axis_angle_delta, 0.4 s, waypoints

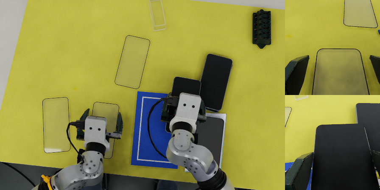R 327 -123 55, 82 -9 -57, -12 -99 -1, 73. L 276 88 29, 87 -5 -48, -6 -100 0, 79. Camera 144 -25 976, 20 1 -98, 7 -100 0

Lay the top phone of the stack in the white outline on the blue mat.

right position: -4.6 5.3 -1.6; rotation: -0.07 0.12 0.99 5.7; gripper: 6.0
left position: 0.0 0.0 0.0; gripper: 8.0
